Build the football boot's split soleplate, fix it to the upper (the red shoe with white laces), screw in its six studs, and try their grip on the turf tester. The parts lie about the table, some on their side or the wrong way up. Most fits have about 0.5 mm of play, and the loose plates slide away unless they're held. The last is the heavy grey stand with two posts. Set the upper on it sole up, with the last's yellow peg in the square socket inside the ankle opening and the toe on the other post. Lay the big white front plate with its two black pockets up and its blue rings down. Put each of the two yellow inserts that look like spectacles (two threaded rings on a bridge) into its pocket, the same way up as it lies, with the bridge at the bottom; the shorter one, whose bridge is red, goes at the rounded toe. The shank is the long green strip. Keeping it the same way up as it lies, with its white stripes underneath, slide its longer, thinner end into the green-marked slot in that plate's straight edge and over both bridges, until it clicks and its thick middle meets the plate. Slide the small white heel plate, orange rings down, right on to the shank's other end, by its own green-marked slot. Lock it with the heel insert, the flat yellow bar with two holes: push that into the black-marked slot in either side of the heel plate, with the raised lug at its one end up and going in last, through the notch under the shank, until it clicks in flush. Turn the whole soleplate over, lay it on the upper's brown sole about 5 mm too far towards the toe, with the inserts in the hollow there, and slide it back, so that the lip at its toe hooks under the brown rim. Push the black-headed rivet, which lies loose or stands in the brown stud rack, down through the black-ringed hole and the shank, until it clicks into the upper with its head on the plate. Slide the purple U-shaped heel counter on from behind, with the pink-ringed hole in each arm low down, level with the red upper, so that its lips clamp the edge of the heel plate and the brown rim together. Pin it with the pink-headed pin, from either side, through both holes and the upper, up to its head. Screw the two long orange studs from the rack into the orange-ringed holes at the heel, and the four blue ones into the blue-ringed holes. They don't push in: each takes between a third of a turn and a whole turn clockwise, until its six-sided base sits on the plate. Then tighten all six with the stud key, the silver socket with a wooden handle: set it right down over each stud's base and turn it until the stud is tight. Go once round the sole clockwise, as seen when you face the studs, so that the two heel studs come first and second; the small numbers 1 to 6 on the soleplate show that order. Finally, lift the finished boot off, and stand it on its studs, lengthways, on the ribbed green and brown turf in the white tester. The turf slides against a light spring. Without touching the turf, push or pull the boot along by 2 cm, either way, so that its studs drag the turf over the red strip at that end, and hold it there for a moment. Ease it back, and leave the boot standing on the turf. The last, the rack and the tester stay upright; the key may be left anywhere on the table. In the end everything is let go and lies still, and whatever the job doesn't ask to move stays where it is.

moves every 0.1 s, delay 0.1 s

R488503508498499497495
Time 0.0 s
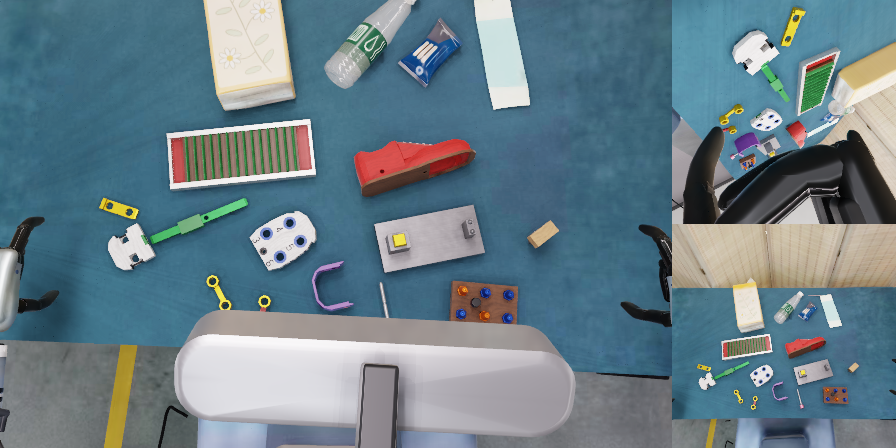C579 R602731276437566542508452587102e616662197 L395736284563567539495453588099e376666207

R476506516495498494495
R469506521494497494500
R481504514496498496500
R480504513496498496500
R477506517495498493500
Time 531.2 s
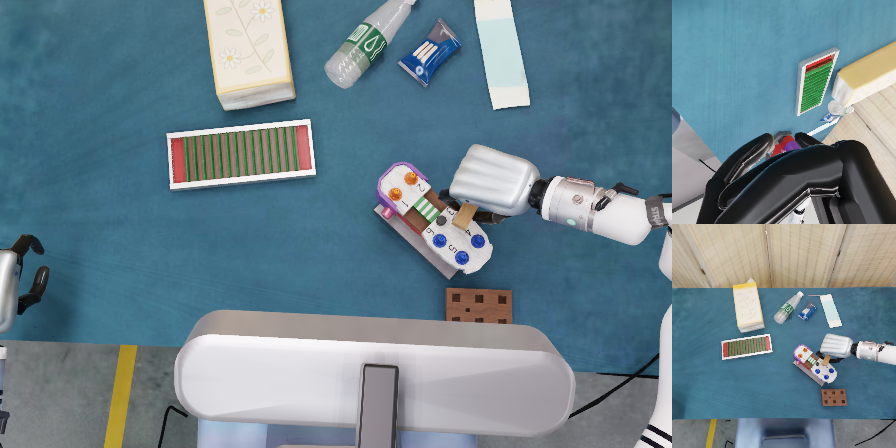C579 R547743299476586456412500547021e588652248 L395736283563567540495453588017e377666214

R500501499
R500502499
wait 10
R500501499500506500490
R500501499500512500490
R501501499499516500490
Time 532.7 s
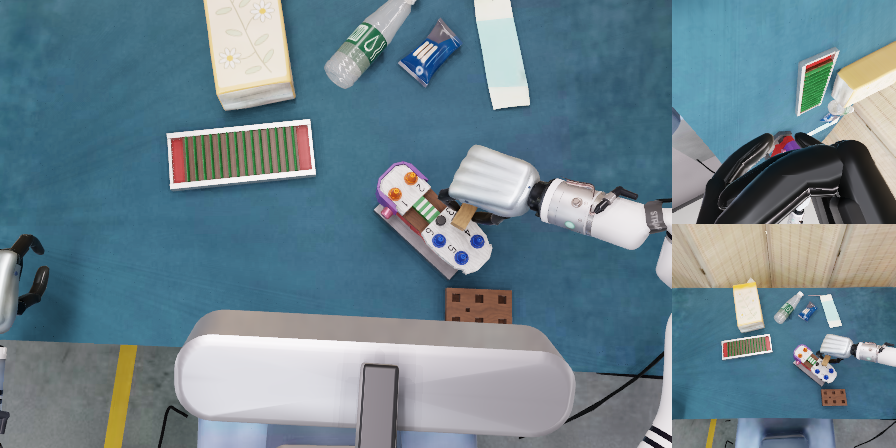C579 R547743299475587457413499549021e588650248 L395736283563567540495453588017e377666214

R501501500499516500490
R501501500499516500490
R501502500499517500490
R502502500499517500490
R502502500498517501490
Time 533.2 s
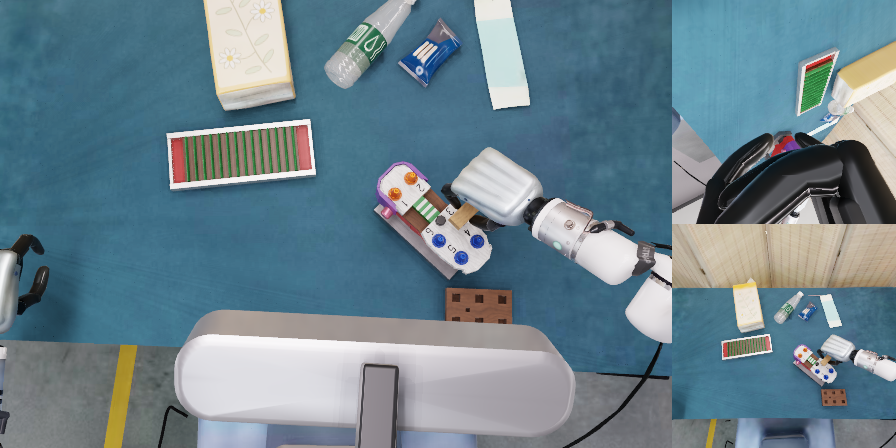C579 R547743299464587467431499572021e593644242 L395736283563567540495453588017e377666214

R502502500498511501490
R502502500498505500490
R502502499
R502502499
R502502499
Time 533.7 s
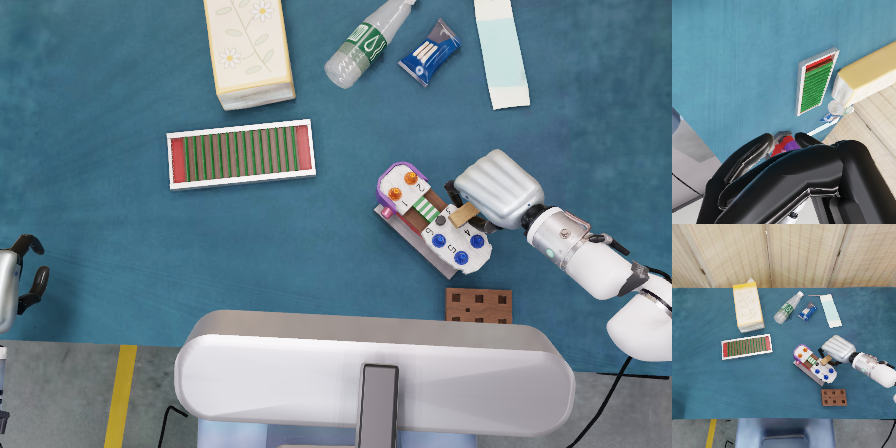C579 R547743299459586470440499580021e595643240 L395736283563567540495453588017e377666214

R502502500
R502502500
R502502499
R502502499
R502502499
R502502500
R502502500
R502502499
R502502499499507500490
R502502499499513500490
R502502500498517501490
R503502500498518501490
R502502500498512501490
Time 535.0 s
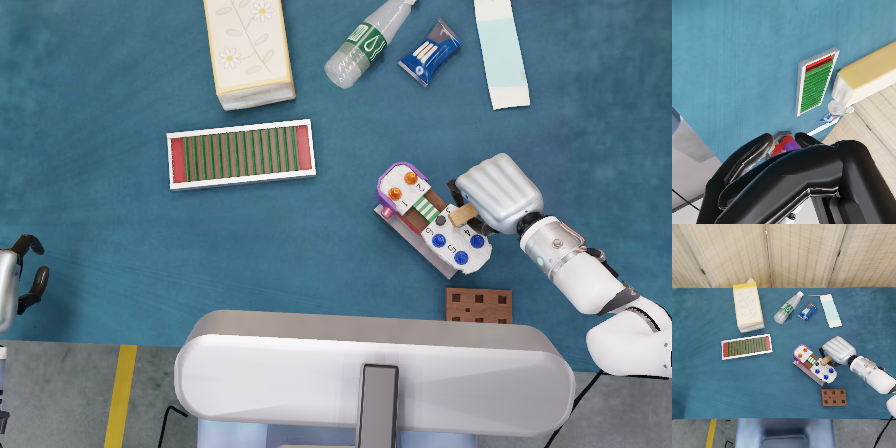C579 R547743299456587478453499588021e596643239 L395736283563567540495453588017e377666214

R502502500499505501490
R502502500
R502502500
R502502500
R502502500
